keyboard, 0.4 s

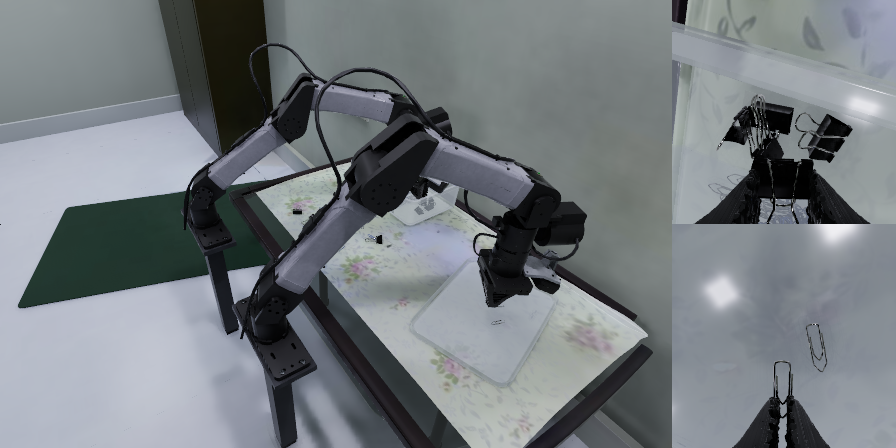R 305 583 540, -1 100 0, 1 0 -100, 6. L 229 575 919, 31 95 9, -66 28 -70, 23. Camera 631, 0 59 80, 100 0 0

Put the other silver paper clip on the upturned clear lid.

R> x6 L> r2 w1 x23
